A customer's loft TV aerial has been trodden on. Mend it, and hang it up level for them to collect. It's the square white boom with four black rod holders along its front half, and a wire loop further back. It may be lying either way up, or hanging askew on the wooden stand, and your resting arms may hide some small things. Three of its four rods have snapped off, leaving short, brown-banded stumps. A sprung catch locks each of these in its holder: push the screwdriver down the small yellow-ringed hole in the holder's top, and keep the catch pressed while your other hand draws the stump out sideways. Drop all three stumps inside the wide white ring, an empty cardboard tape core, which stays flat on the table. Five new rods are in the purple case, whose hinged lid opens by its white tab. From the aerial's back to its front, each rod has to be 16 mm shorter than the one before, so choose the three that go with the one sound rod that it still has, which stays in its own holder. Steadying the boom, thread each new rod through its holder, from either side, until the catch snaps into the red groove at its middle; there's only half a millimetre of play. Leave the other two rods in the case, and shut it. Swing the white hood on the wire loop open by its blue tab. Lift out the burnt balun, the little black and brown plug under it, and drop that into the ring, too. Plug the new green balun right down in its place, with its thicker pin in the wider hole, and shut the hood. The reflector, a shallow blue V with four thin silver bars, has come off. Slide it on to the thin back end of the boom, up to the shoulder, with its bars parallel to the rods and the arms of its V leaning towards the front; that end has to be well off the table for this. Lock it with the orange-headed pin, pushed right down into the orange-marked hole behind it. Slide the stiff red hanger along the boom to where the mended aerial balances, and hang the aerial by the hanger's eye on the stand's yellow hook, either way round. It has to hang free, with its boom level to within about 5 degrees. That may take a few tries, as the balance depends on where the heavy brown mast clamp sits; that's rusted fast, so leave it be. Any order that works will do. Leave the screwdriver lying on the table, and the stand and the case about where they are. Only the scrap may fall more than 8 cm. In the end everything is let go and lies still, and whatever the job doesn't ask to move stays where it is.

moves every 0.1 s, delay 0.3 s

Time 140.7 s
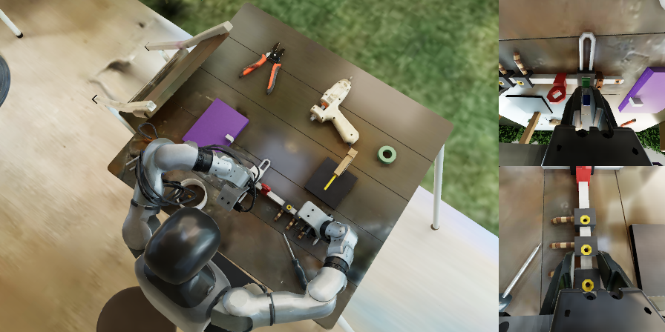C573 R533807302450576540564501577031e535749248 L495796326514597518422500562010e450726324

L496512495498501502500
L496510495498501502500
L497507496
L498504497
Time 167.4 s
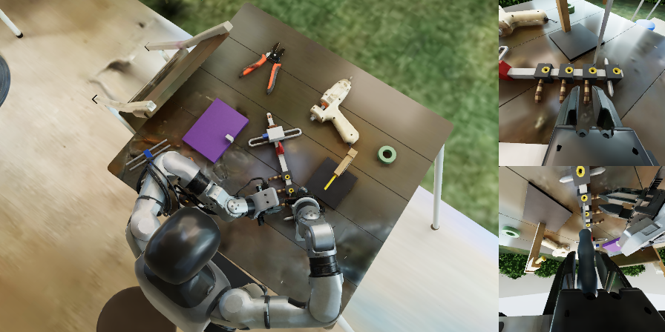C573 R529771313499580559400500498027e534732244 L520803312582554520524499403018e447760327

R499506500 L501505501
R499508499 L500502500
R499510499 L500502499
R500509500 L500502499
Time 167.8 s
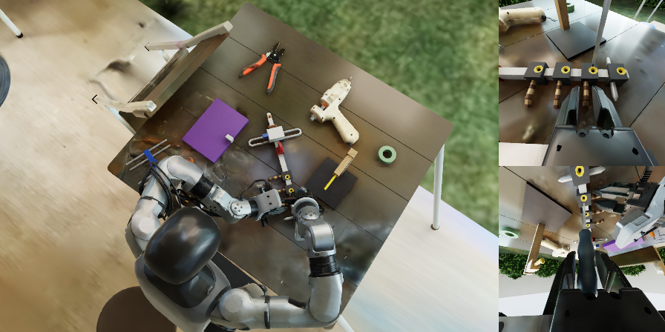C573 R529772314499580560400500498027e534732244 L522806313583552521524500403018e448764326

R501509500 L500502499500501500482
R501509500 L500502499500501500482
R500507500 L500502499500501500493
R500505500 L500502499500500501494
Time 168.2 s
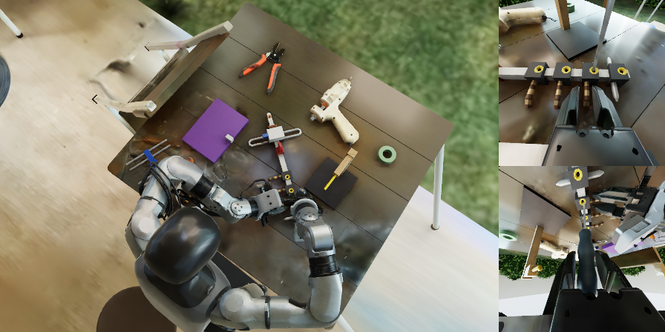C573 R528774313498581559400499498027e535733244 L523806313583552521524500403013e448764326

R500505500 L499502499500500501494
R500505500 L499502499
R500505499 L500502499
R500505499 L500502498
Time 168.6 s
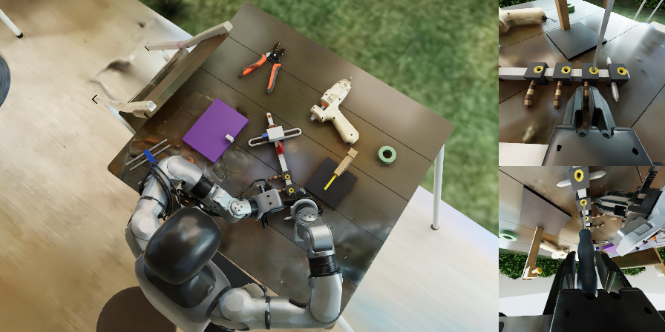C573 R528775314499580560400500498027e535734244 L523806313583552521525500403008e448764326

R500505499 L499502499
R500505499 L499502498
R500505499 L500502498
R500504499 L500502499
R500504499 L499502498
R500505499 L499502499
R500504499 L500502498
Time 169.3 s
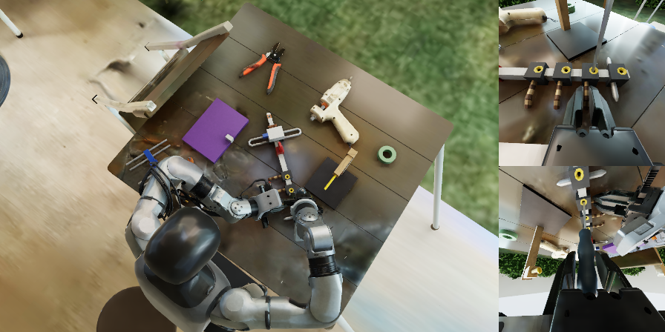C573 R528775314499580560400500498027e535734244 L523806313583552521525500403008e448764326

R500504499 L500502498
R500504499 L499502498
R499504499 L499502498
R499504499 L500502498
R500508499 L500502498
R500511499 L499502498
R499513498 L499502498
R499509497499499500490 L500502498
R499510495497499500490 L499502498
R499512493495499500490 L499502498
R499512493495500501490 L499502498
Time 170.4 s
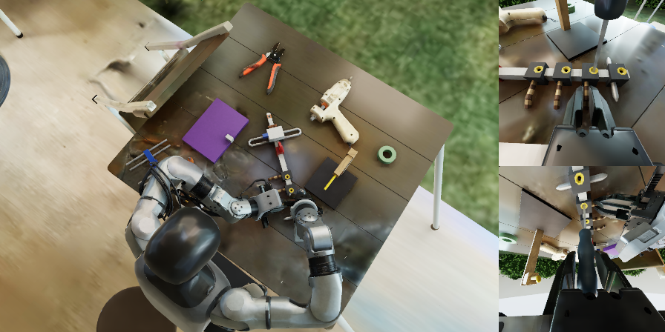C573 R529778314499580560400500498027e535735244 L523806313583552521525500403008e448764326

R498512493495499501490 L500502498
R498512493495499501490 L494502497
R499512493495500500490 L488502496
R499512493495500500490 L484502493
R498512493495500500490 L484501493
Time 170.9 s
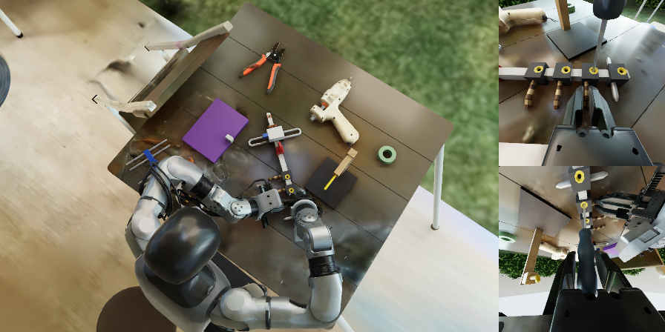C573 R528778314499580561400500498027e535735244 L523806313583552521525500403008e448764326

R499512493495500500490 L484501494
R499512492495499500490 L484501493
R499504495497499500490 L489501495
R499498497498499500490 L495501496
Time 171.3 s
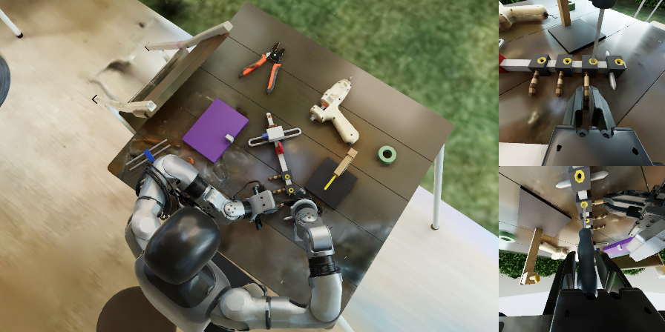C573 R528778314499580561400500498027e535735244 L517806312583552521525500403008e445764327

R500493498499500500490 L499501498
R500494498 L499502499
R500492498 L499502499
R501490499
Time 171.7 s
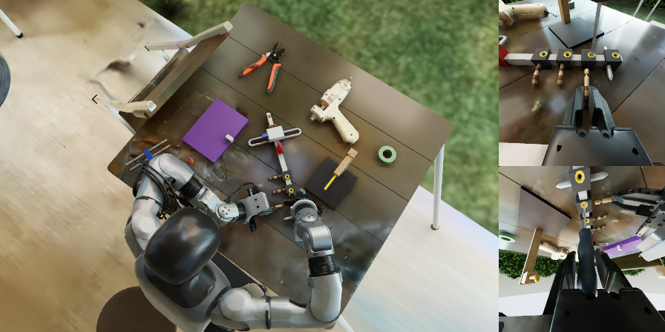C573 R528778314499580560400500497027e535735244 L514806310583552520524499403008e442764327

R501488499
R501488499
R501488499
R501488500
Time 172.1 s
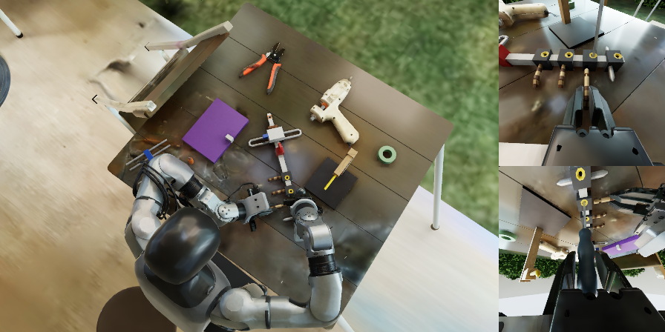C573 R528776314499581559400500497027e535734244 L514806310583552520524500403008e442764327

R501489500
R500492500
R500494500
R500495500
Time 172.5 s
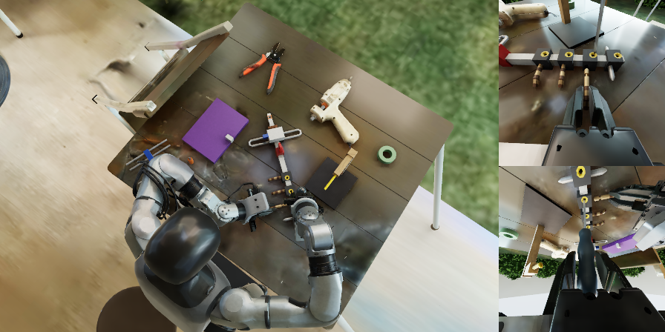C573 R528773313499581559400501497027e534733244 L514806310583552520524500403008e442764327

R501495500
R501495500
R501495501
R501495501
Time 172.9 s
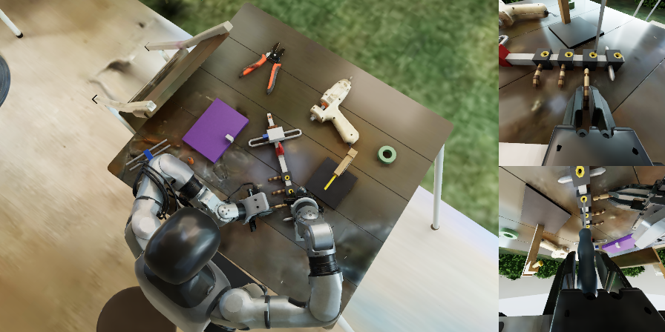C573 R528772313499581559400500497027e534732244 L514806310583552520524500403008e442763328

R501496501
R500496500
R500496500
R500496500
R500496501
R500496501
R500496500
R500496500
R500497500 L498490500
R500497500 L497480500
R500497500 L485475501500507500494
R500497500 L475476503500512499494
R500497500 L475483502500512500494
R500497500 L475486495500516500494
R500498500 L471486497500519500494
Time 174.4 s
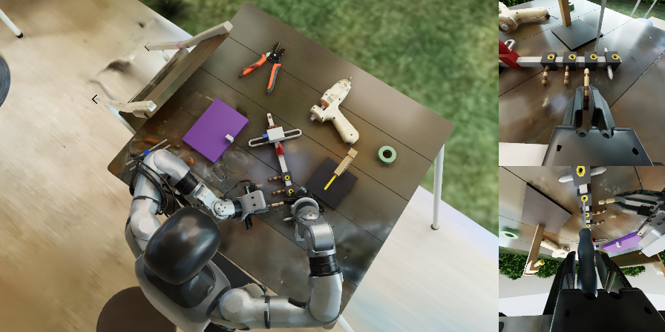C573 R528772313499581559400500498027e534732244 L508801313582554517520501402008e437758329

L473488501500515500494
L473489497500517500494
L470489497500519501494
L475491501501515500494
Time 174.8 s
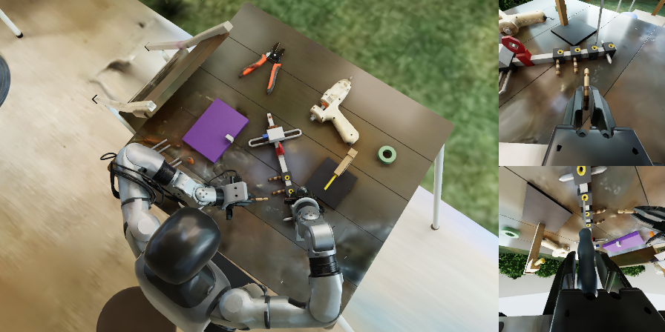C573 R529772313499580559400500498027e534732244 L499798315583556505505502400008e424750329

L475493498501517501494
L470492499501519501494
L477492504502513500494
L477492502501515501494
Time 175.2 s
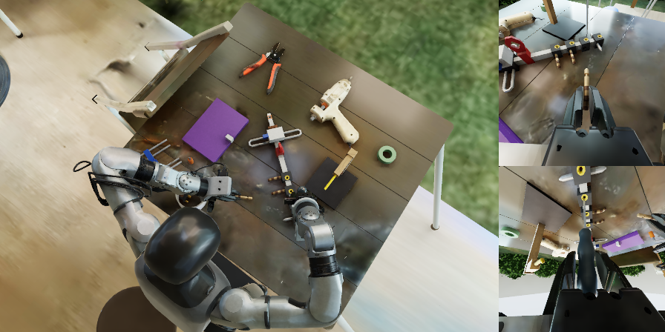C573 R529771313499580559400500498027e534732244 L488795315581557489486501401008e413743325

L472491503501518501494
L465490508502520502494
L465491506502521502494
L469492505502520502494
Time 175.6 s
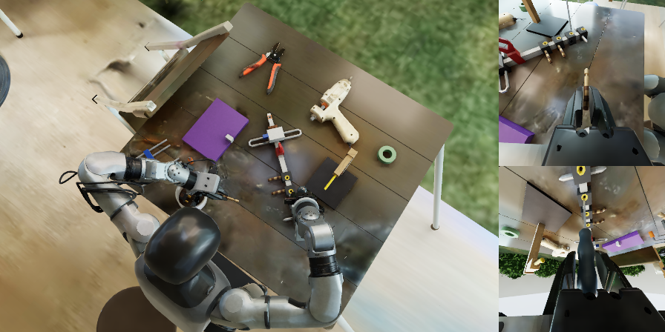C573 R529771313499580559400500498027e534732244 L479793315576559474467501406008e406740320

L472493506502518501494
L475496506502515501494
L479498507502513500494
L483500505502510500494
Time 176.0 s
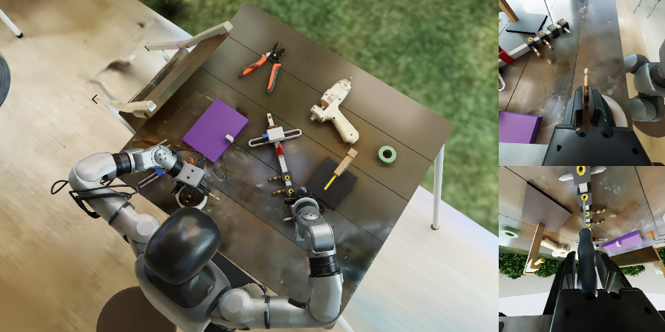C573 R529771313499580559400500498027e534732244 L466792317565563457445500416008e402738316

L486501504502508500494
L489502503501506500494
L491503503501505500494
L493503503501504499494
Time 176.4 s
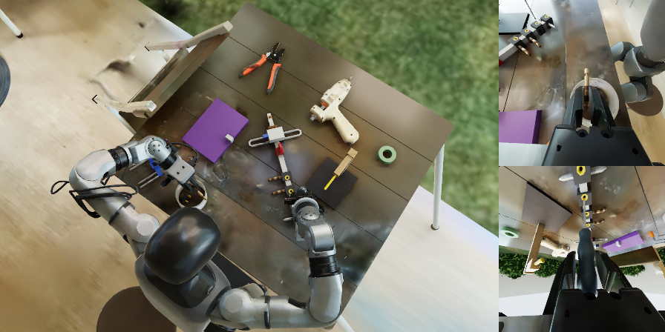C573 R529771313499580559400500498027e534732244 L459792319556565448432500427008e403739317

L493503503501504499494
L493503503501504499494
L494502503501503500494
L496500502
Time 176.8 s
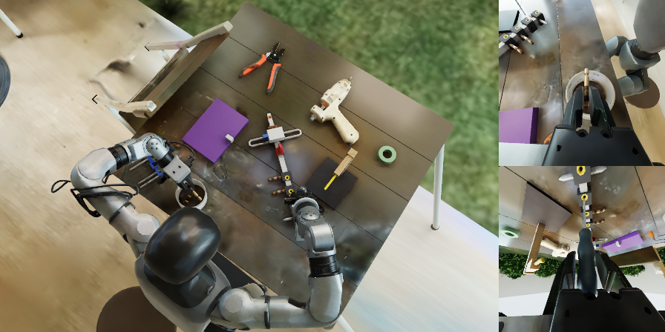C573 R529771313499580559400500498027e534732244 L456793319552565445428500431008e403739317

L498499502
L500498501
L500498502
L500498501
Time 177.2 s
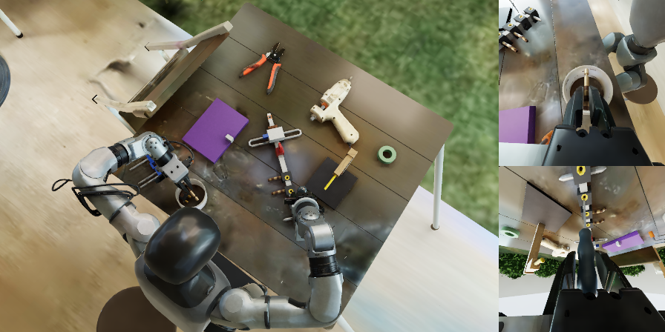C573 R529771313499580559400500498027e534732244 L454794320550566444426499433008e404740318

L500498502
L500498501
L500498501
L500498502
L500498502
L501498502
L501498502
L501498502
R496493513 L501498502500500498514
R493486525 L501498502500500498514
R494494527499501500490 L501498501500499499510
R499507521497503500490 L501498501
R501511512498502499490 L515492501499492498500
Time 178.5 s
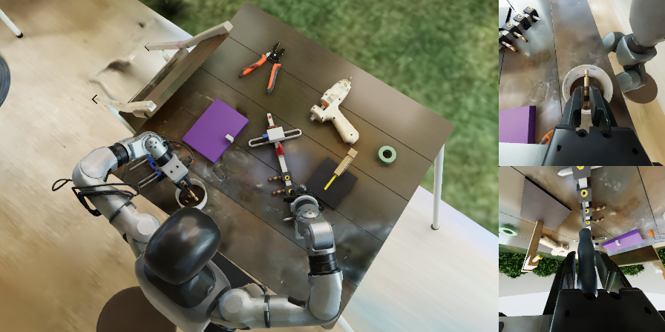C573 R527769316498580560400501496027e534732246 L454794320550566444425500434015e404740318

R502506507 L529486502499486497500
R502502503 L529486502499486497500
R501503501 L531493502499485497500
R501502501 L536498503499482496500
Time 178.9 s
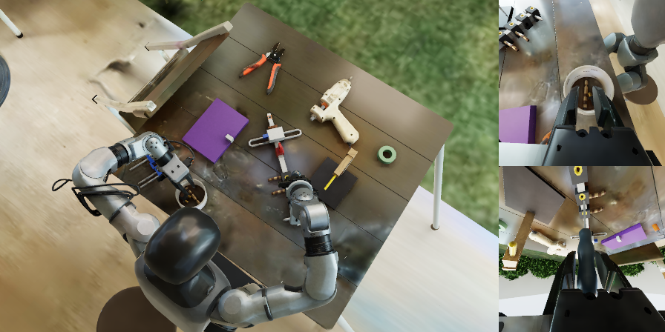C573 R525770323498581559400500497027e532732255 L456794320552566446428500430020e404739318

R500502501 L529498502499486497500
R500503501 L530500502499485497500
R500503501 L536503504500483497500
R500502500 L529502502500487497500
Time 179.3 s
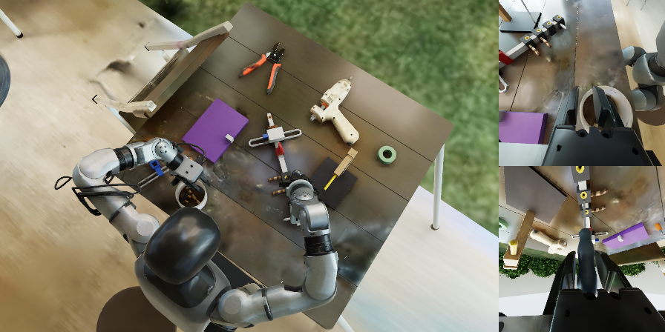C573 R526770324499581559400501497027e532732255 L467792320563564456442500418020e405739319

R500502500 L530502504500485497500
R500503500 L535502505500482496500
R500503500 L529502502499486497500
R500502500 L529502504499485497500
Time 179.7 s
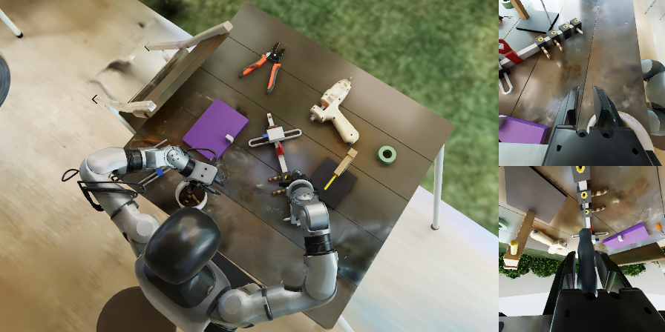C573 R526770324499581559400501497027e532732255 L477794321571563467457501410020e408740322

R500502500 L534503505499482497500
R500502500 L528501503499486497500
R500502500 L528501506500484497500
R500502500 L534502506500482496500
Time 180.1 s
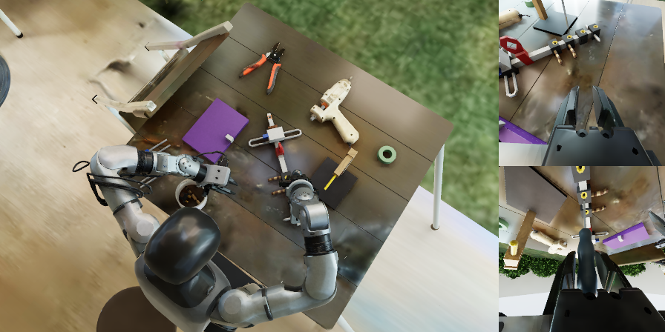C573 R526770324499581559400501497027e532732255 L488797321577561480474502404020e414743326

R500502500 L529501503499486497500
R500502500 L527499509500485497500
L528498510501484496500
L530498505500486496500
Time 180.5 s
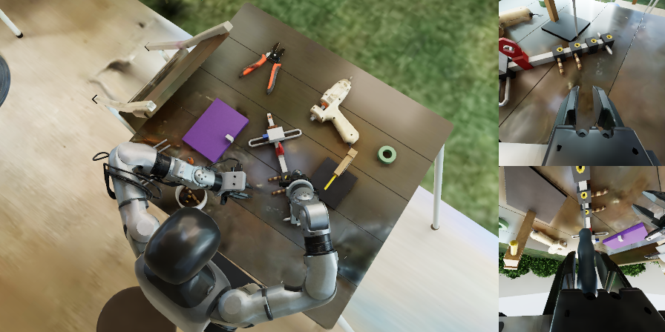C573 R526770324499581559400501497027e532732255 L500800319580559493492500400020e425747330

L518495508500489496500
L516495508500491496500
L516496507501492496500
L517495505501492497500
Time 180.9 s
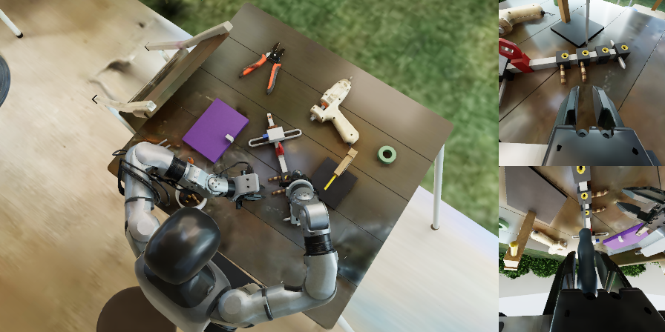C573 R526770324499581559400501498027e532732255 L508802320581558505507500400020e433752331

L514494507501492497500
L512495505500494497500
L512495505500494497500
L512494505500495497500
